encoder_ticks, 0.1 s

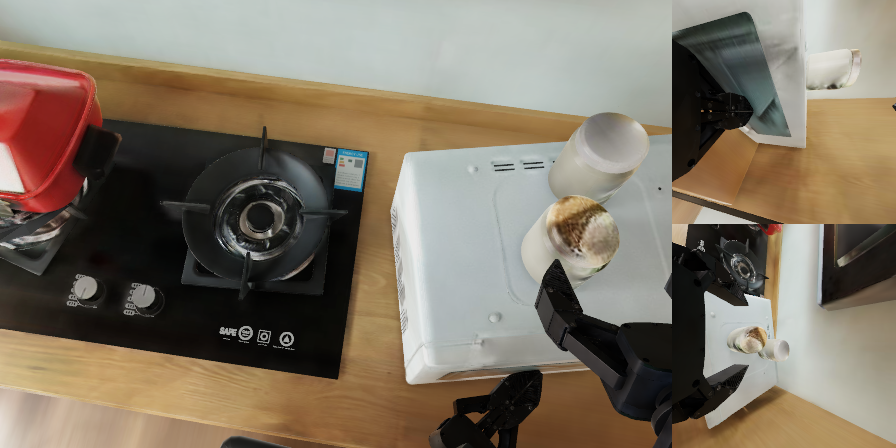R joints 7 -50 -25 -155 -124 60 -73, 371 -221 385, 79 14 -60, 16 -99 -1, 103. L joints -8 3 -76 -74 8 -12 38, 298 -248 108, 80 -58 -16, -59 -81 -1, 0. Camera 158 -10 890, 36 8 -93, 23 -97 0
2124,1482,1762,288,638,2730,1223,103,1963,2086,1180,1209,2136,1908,2483,0

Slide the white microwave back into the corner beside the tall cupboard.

2124,1482,1762,288,638,2730,1223,103,1942,2096,1206,1200,2149,1909,2480,0
